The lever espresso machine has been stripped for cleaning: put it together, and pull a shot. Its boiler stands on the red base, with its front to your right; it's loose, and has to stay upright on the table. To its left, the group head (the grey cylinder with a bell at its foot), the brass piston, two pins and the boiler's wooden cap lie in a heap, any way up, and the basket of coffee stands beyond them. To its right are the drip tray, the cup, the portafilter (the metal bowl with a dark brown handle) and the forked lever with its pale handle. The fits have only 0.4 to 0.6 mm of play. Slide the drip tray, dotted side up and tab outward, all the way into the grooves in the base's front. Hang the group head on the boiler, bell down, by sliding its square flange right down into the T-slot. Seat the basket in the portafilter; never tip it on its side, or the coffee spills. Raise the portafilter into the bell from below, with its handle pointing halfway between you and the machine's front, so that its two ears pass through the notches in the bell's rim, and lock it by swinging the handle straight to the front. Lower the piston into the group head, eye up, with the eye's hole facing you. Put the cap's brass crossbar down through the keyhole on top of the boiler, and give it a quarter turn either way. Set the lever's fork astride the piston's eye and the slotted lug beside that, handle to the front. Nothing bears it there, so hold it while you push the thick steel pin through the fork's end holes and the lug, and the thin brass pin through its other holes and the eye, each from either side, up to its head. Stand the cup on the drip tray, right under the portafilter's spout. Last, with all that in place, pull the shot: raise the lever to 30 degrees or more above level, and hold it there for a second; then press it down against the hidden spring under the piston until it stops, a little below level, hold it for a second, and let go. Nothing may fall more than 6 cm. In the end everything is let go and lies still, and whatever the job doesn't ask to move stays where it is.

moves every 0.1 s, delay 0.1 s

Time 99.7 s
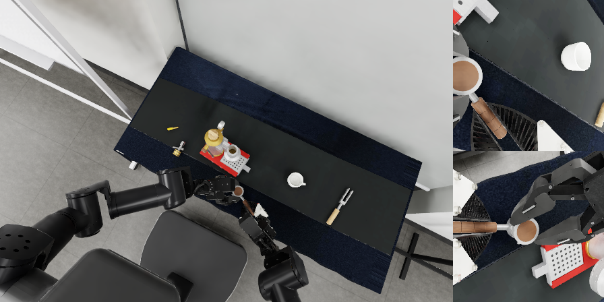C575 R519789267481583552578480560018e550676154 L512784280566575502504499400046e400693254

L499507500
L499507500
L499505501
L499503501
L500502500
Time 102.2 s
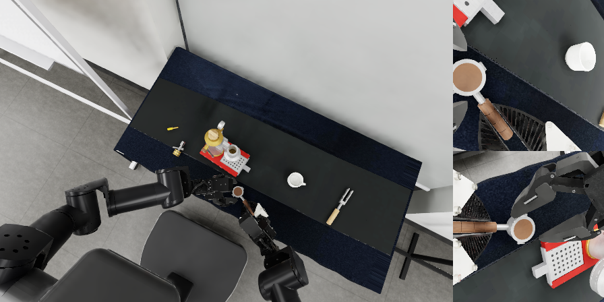C575 R519789267481583552578480560018e550676154 L510785280566575502503499400061e398692255

R500495501 L484478501503500500500
R501492501500501499490 L485475502505501500500
R498486508501505500490 L487474503509501500500
R495483514501509500490 L489476506512501500500
R488482522501513501490 L490480505515502500500
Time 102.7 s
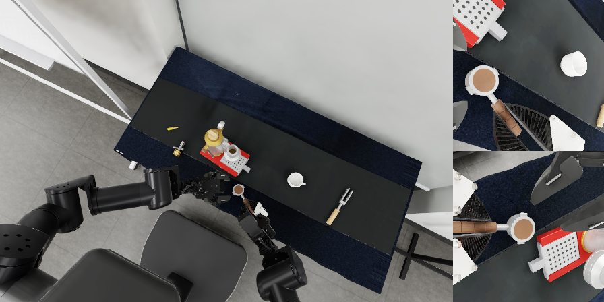C575 R519785269484583554580480556018e549677154 L502773283565575509503510401061e386690257

R483481528501515501490 L490484507517503501500
R481481532502517502490 L490490506517503501500
R481482534502517502490 L491494507518502501500
R487488524502511501490 L494499502511501501500
R487491523503509502490 L493499501511502501500
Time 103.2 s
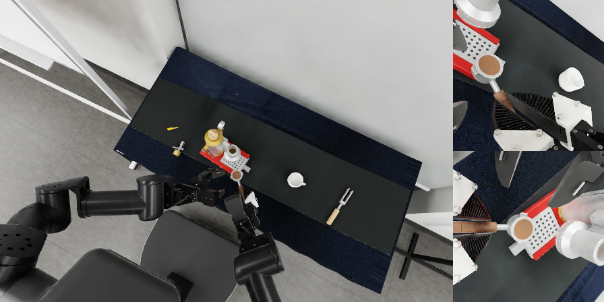C575 R512777282498582557592480533018e535689161 L497767288564571529500539408061e379688256

R492492527503511501490 L491496509516502501500
R489494532505509502490 L489497508518502502500
R489497532507506502490 L489497507518502502500
R497501525506503501490 L489497507518502502500
R496503519505501501490 L489498508518502502500
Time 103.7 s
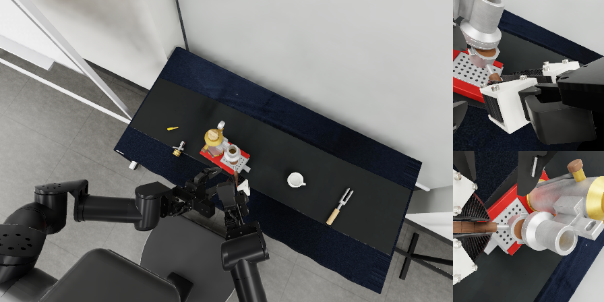C575 R507774296503577564596480518018e523695167 L493764293564561548496564424061e377688256

R498502514504500500490 L489498508518502502500
R499502509 L488499508518502502500
R499502504 L488499508518502502500
R500500502 L488499508518502502500
L488499509519502502500
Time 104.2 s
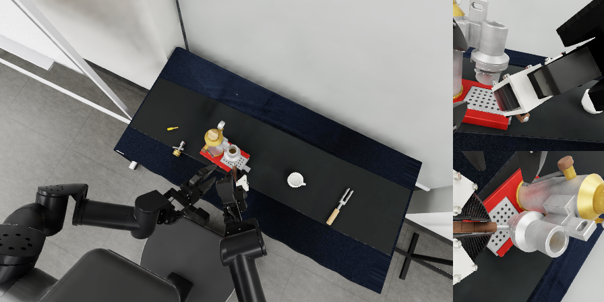C575 R506775301503574567597480517018e522696169 L488761298564543564492586450061e377688254

L489500509519502502500
L489505508517501502500
L491507506514501502500
L492508504510501502500
L494507503507501501500
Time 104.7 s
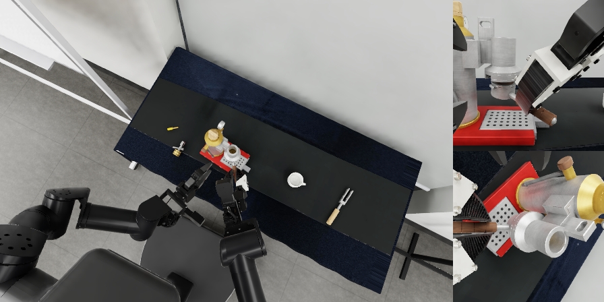C575 R506775301503574567597480517018e522696169 L483761303564524572488597478061e380690252

L496507503506501501500
L496507502506501501500
L497506501505501500500
L497506501504500500500
L497506501504500501500
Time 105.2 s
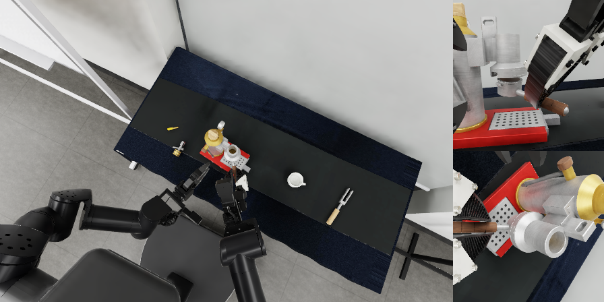C575 R506775301503574567597480517018e522696169 L482763305565517574487599489061e382691251

L498504500
L499502500
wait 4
R500499500
R500497501
R500496501
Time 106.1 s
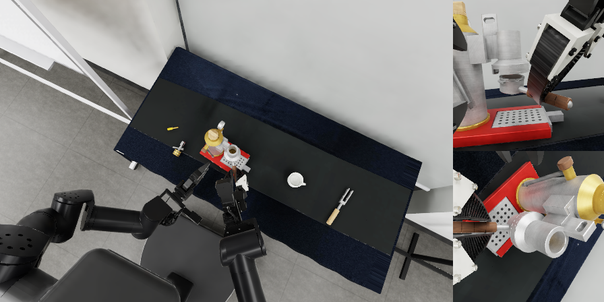C575 R506775301503574567597480517018e522696169 L481764305565516574486599491061e384692250

R500495501
R501496501
R501497502
R501498502
R500498502
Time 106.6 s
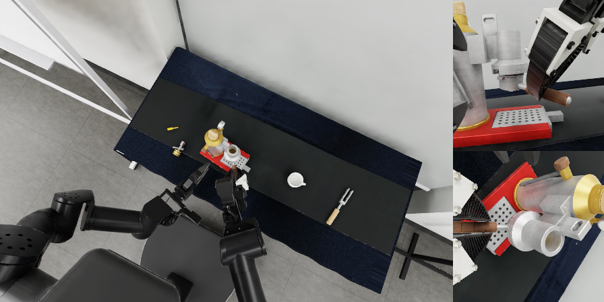C575 R506773302503574567596480517018e522696169 L481764305565516574486599492061e384692250

R500497501499500501490
R500497500498500500490
R500495501497500500490
R500495501
R500495502498500500490
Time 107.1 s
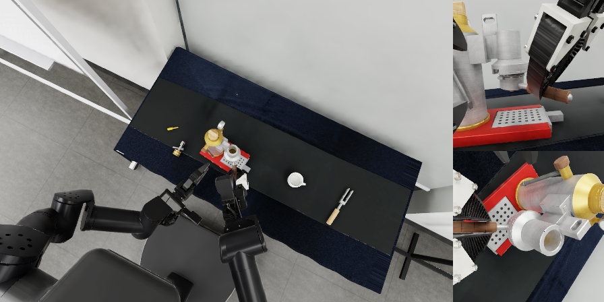C575 R506772301504576565596480518018e522696172 L481764305565516574486599491061e384692250

R500497500497500500490
R499495502497500500490
R500495502
R500495501498500500490e506498509
R500496500e506498510
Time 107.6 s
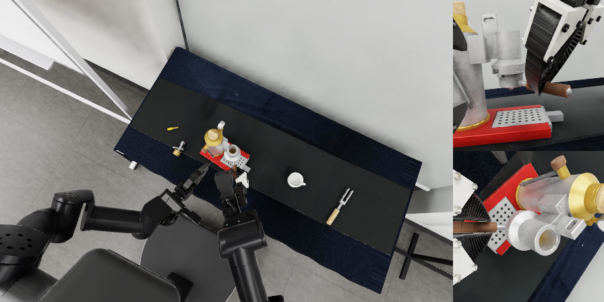C575 R506771301504579561596481518018e521696176 L481764305565516574486599491061e384692250

R501495501498500499490
R500497500497500499490
R500495501
R500495501
R500495500
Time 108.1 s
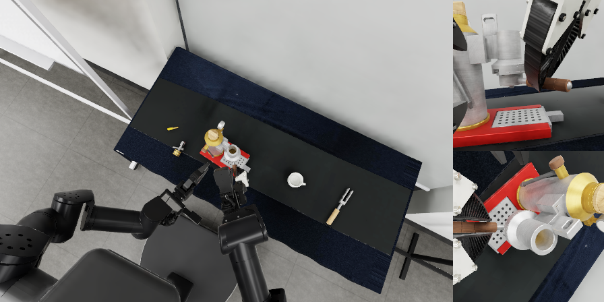C575 R506769301505581558596480519018e522696179 L481764305565516574486599491061e384692250

R500495500e507498504
R500495501e508497504
R502496501
R501498500
hold
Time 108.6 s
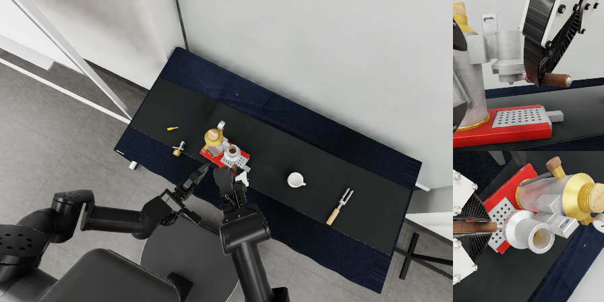C575 R506768301505581558596481519018e524695180 L481764305565516574486599491061e384692250

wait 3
R502499501500497500490
R503499501500495500490
R507499502500491499490
R508499503500487499490
R510500504500484499490
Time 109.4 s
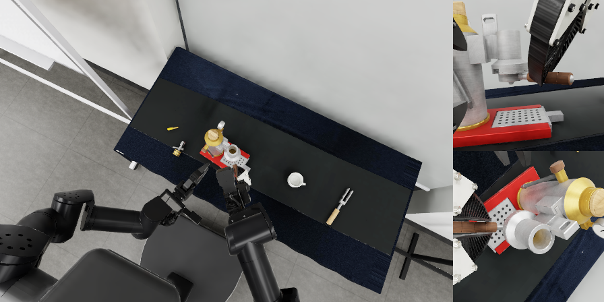C575 R507768301499581558594481528018e532692181 L481764305565516574486599491061e384692250

R511500504500483499490
R511500505500482499490
R511500505500482499490
R510500506500483499490
R510501506500483499490
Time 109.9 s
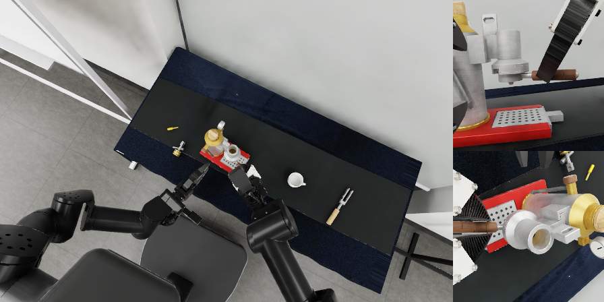C575 R511768303482581555581480555018e550680183 L481764305565516574486599491061e384692250

R509501507500483499490
R508501506500485500490
R506501505500490500490
R505501505500490499490
R505500505500489499490
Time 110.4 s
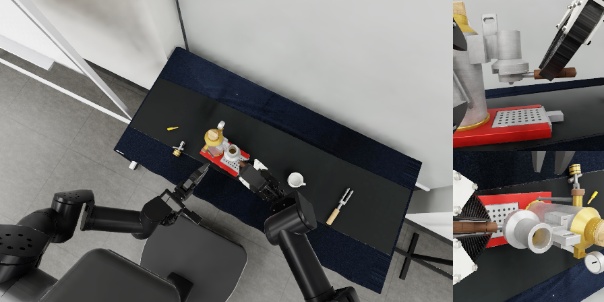C575 R514768306469581549565480574018e556673188 L481764305565516574486599491061e384692250

R504500505500490500490
R504501504500492500490
R503501504500494500490
R502501503500497500490
R502501502
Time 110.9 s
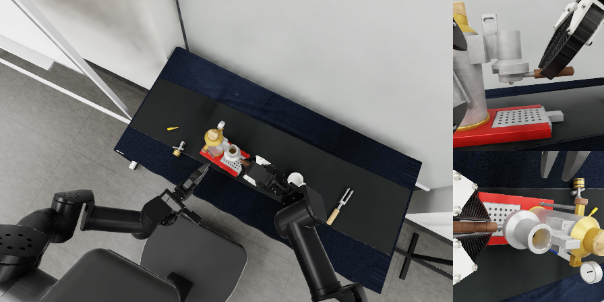C575 R516768308463581545553479582018e557670192 L481764305565516574486599491061e384692250

R501501500
hold
hold
R500500500500500500540 L499501500498499499483
R500500500500500500540 L497501501497498499483
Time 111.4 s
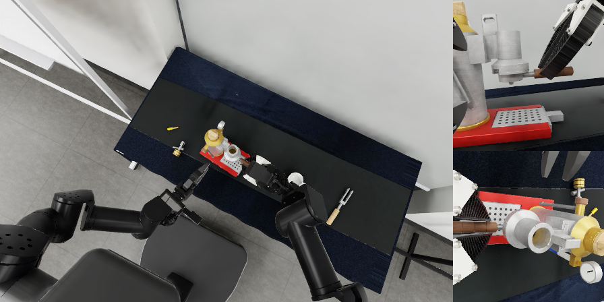C575 R516768308463581545553479582019e557670192 L481764305565516574486599491060e384692250

R501501500499500500540 L494502503494495498485
R500501500499500500539 L491503505492493497493
R501500499500500500526 L488504506489490496500
R501500498500500500516 L485505506487488495500
R503497495500500500508 L485505507487488494500
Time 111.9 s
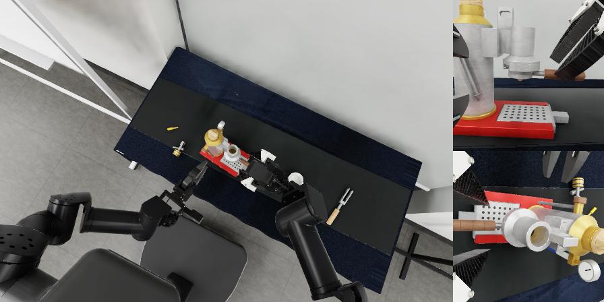C575 R516767308462581545553479582071e557670192 L477766306558523579493597477044e382692248

R504493494 L484505507486487494500
R507487491 L484505508486487494500
R508482488 L485504507486487494500
R511477484500503500500 L484505508486487494500
R512473480501505501500 L484504507486487494500
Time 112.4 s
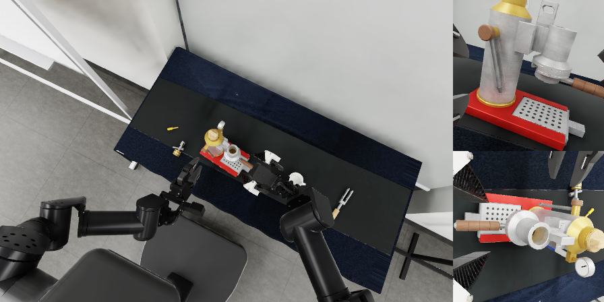C575 R519761305463581545553479582076e561667187 L470769309543537582511588454044e378692244

R511472477503507502500 L485504507487489495500
R512473476503509502500 L487504507488490496500
R509479478502508501500 L489502506491491497500
R508478478502509501500 L490502505492492496500
R508476476503511502500 L491503503491492496500
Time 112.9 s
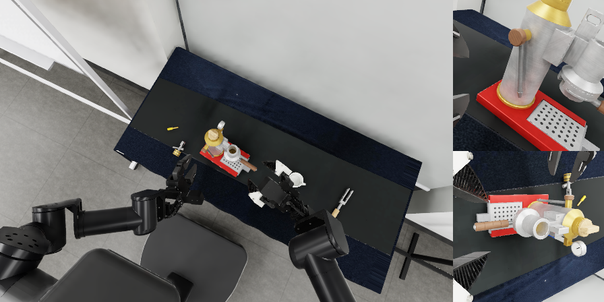C575 R525748296468578554564476573076e567659172 L463771311532551580527576441044e376692242

R510474473503512502500 L490503505491491496500
R505486481501506501500 L494501504495495497500
R505486482501506501500 L494501503494495497500
R508479479503510502500 L491504503491493497500
R511474474504512502500 L490502506491491496500
